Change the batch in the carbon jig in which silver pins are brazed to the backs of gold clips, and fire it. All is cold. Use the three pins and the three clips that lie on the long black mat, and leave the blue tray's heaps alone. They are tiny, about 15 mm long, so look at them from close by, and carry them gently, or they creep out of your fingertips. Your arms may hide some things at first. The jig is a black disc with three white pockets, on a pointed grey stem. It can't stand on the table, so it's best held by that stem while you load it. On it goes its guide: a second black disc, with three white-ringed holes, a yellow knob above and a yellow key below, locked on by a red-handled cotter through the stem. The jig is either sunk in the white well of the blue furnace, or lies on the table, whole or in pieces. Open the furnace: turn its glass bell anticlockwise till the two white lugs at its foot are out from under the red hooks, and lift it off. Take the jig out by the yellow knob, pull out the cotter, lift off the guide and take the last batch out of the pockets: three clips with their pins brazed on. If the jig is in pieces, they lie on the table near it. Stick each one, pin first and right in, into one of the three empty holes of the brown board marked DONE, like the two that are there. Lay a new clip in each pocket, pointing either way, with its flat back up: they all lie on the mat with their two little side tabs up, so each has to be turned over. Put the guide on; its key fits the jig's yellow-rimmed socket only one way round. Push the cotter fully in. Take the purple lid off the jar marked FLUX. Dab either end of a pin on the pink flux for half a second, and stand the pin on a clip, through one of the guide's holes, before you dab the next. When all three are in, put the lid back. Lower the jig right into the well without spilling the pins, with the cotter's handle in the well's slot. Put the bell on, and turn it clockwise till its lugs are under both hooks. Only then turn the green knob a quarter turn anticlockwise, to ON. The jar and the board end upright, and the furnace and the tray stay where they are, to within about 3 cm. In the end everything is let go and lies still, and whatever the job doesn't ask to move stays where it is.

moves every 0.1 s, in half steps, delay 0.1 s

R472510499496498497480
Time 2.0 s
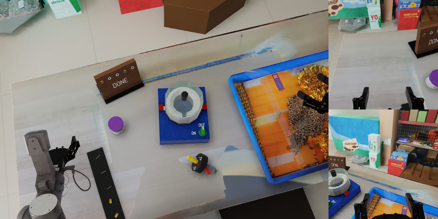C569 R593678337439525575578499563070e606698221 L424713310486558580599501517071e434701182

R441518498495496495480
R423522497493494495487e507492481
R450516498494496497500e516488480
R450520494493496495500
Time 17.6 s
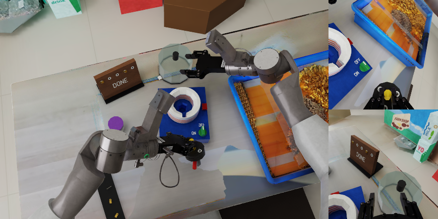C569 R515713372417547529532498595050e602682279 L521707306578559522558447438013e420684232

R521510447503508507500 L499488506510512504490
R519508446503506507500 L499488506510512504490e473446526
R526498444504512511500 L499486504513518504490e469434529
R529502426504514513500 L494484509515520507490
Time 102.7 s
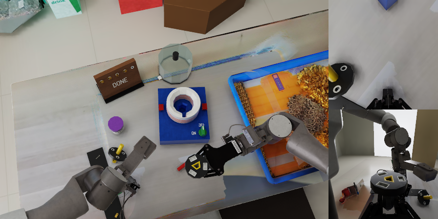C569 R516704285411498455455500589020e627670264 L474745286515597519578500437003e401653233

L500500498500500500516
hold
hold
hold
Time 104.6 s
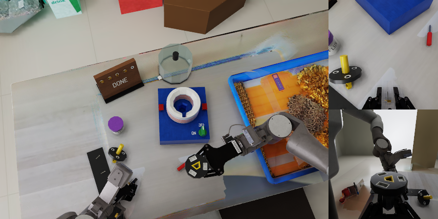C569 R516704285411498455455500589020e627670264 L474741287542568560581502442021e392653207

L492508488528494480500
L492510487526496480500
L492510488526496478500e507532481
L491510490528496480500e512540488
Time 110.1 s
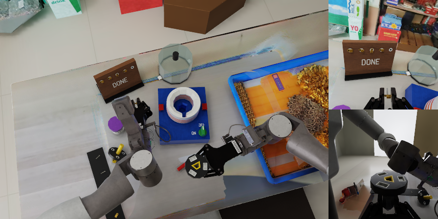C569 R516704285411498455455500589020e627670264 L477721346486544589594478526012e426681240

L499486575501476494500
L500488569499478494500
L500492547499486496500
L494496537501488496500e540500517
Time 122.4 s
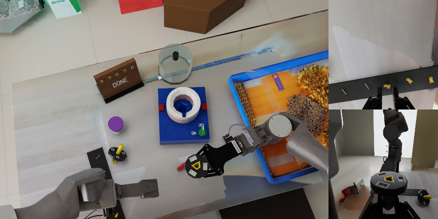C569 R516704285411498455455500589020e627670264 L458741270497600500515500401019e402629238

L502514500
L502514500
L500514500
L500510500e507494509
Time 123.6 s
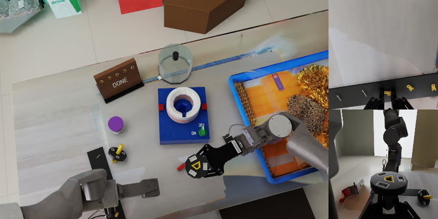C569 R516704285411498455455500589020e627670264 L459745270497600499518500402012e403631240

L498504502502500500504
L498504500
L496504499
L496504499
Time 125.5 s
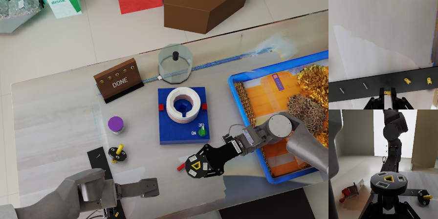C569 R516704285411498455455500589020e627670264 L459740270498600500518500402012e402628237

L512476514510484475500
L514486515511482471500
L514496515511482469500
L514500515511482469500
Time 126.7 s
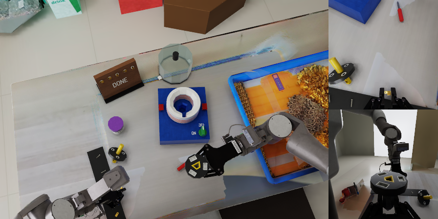C569 R516704285411498455455500589020e627670264 L469735280551579535553503415012e390639205

L510508512517482474500
L512510510517484474500
L513512508517484474500
L511512508517484474500
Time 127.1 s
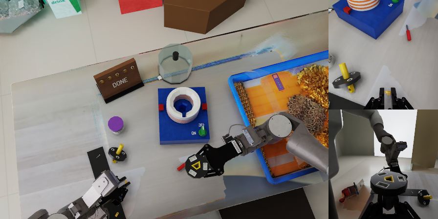C569 R516704285411498455455500589020e627670264 L472734284559562552564503423012e390644202

L513516508518484477500
L513518508518482477500
L512528500514484480500
L507532495508488487500
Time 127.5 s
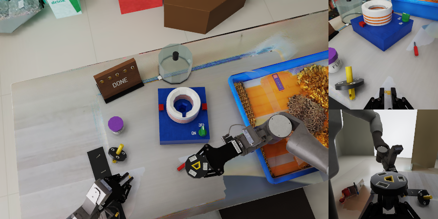C569 R516704285411498455455500589020e627670264 L474736288561542567573502432012e391650205

L505530497506492491500
L504522499505494493500
L502518498505494495500e508530499
L502516498e507522497
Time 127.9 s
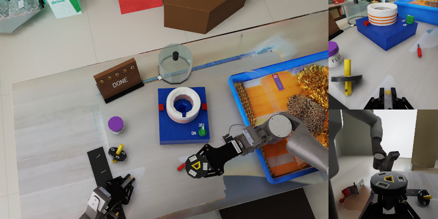C569 R516704285411498455455500589020e627670264 L475740288559535573578500437012e393657208

L500518498
L500516500
L500510500502500500514
L500504500502500500509
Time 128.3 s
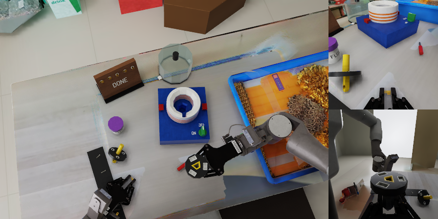C569 R516704285411498455455500589020e627670264 L475743288559533574578500438013e394660208

L500502500500500500505
hold
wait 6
L500498498488500510500
L500496498474500520500
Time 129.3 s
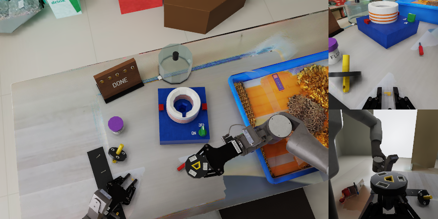C569 R516704285411498455455500589020e627670264 L475743288558535574578500438021e394659208

L500492500470500523500
L500492500472500524500
L502492500474502524500
L504492503474502522500
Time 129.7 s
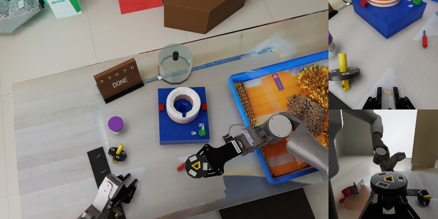C569 R516704285411498455455500589020e627670264 L475744287550559563579500438021e392653209

L503492505474502522500
L505492505474502522500
L505492505474502522500
L505490507474502524500e514502549
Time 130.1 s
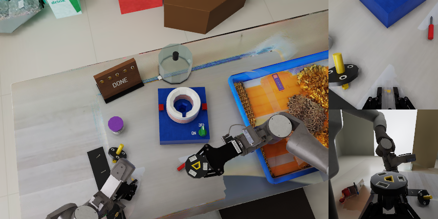C569 R516704285411498455455500589020e627670264 L474744287539578548579499438021e393650215

L505490507474502524500e519506554
L509490510476502520500
L506492513476502522500
L504492513476502522500
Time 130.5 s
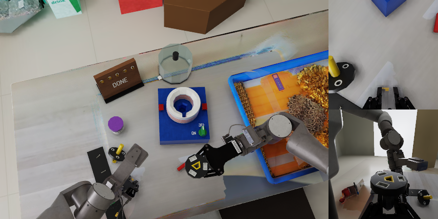C569 R516704285411498455455500589020e627670264 L474744286524593529578499438021e397650227

L506490515476502522500
L502492514476500524500
L504492515476502522500
L502494512476502522500e567454582
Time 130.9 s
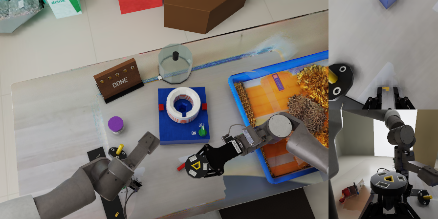C569 R516704285411498455455500589020e627670264 L475744286510599511578499438021e405649240

L500496514487500514500e546460554
L493496517501502508500
L493500505
hold
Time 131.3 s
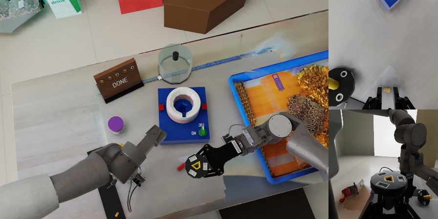C569 R516704285411498455455500589020e627670264 L475743287501600500578499438021e413643250

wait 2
L500504502
L500510500500498500500
L500510498
L500512498e512476514
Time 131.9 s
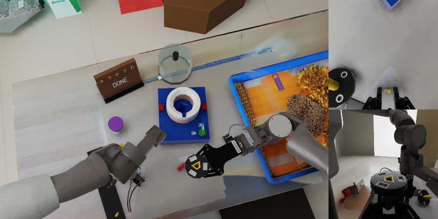C569 R516704285411498455455500589020e627670264 L475744287500600500578500438021e414643251

L500512500e515470517
L493504505
L493504503
L495506503502498502494
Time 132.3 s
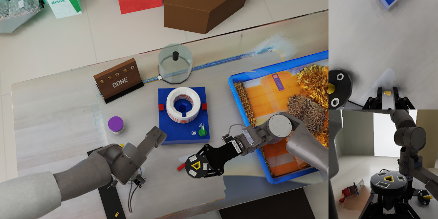C569 R516704285411498455455500589020e627670264 L475745287501600500578499438020e415640253

L496506501502498502494e510482510
L496506501502498502490e510482510
L493504503502500502492
L494504501500500502493
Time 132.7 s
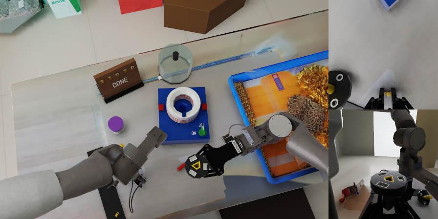C569 R516704285411498455455500589020e627670264 L476746287501600500579499438012e417638254

L494504501500500502495
L494504501500500502495
L494504501500500502504
L494504501
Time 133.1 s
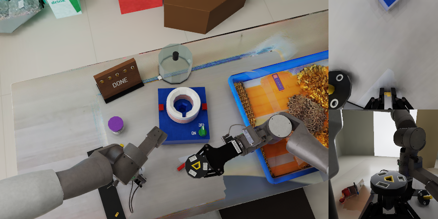C569 R516704285411498455455500589020e627670264 L476746287501600500579499438012e417637254

L494504501
L494504501
L494504501
L494504501
L494504501
L494504501
L494504501
L494504501
L494504501
L494504501
L494504501
L494496501
L494488501
L498472502502500498500
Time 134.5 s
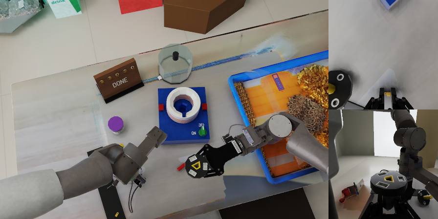C569 R516704285411498455455500589020e627670264 L475745287500600500579500438012e417637254

L502458502
L511446504510510490500e477458478
L521442506517518481500e462460463
L522444500518520477500
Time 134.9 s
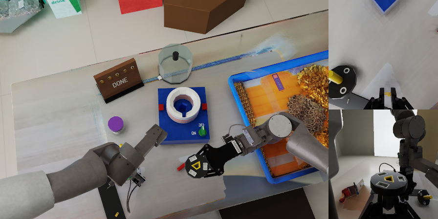C569 R516704285411498455455500589020e627670264 L476737287505600505575499434012e413632250

L525448498518520475500
L528448501521520473500
L529450499520520475500
L527452498518520475500
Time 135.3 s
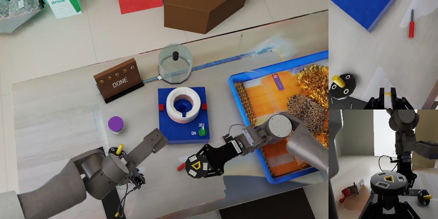C569 R516704285411498455455500589020e627670264 L482727288524596516564497423012e404629240

L527452498519520473500
L526452500519520473500
L527452498517520474500
L524452500515520474500
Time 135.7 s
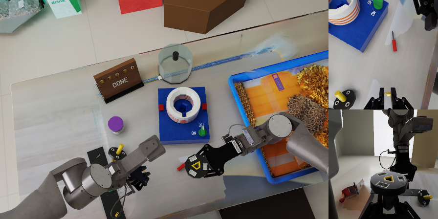C569 R516704285411498455455500589020e627670264 L487718288543588523552497415012e398629230

L524452500515520472500
L524452500513520470500
L524452500513518472500
L524452504511518471500
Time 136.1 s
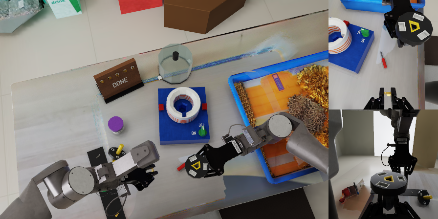C569 R516704285411498455455500589020e627670264 L494707287565572523536497407012e394629222

L526452502509520469500
L523450506509518469500
L524450504509518469500e498524500
L526452502507520471500e501528508
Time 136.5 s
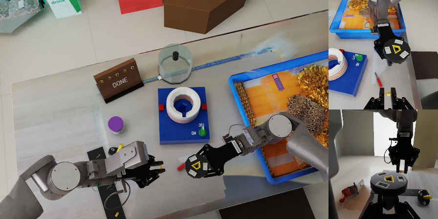C569 R516704285411498455455500589020e627670264 L500696287582554516521497402012e393631220

L528454503507520471500
L532456505507520469500
L532458503505520468500
L528480503504516476500
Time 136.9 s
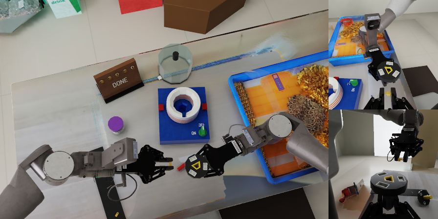C569 R516704285411498455455500589020e627670264 L505688287593537506507499400012e394636223

L524498502502510486500
L520504499499506492500
L518500499499506492500
L516500499501506492500
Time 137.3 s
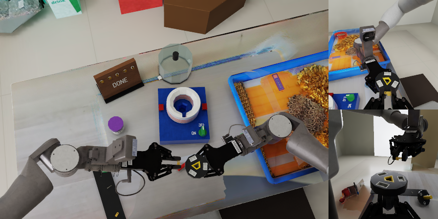C569 R516704285411498455455500589020e627670264 L510685287597526499499501400012e396639228

L516500499501506492500
L514500498501506492500
L510500500499504494500
L506500501
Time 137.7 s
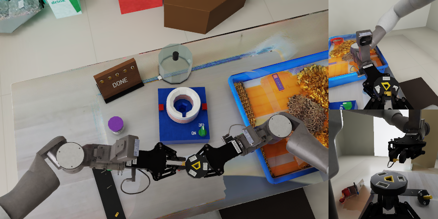C569 R516704285411498455455500589020e627670264 L513686287598520494494501400012e398642232

hold
hold
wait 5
L522504500
L541508499
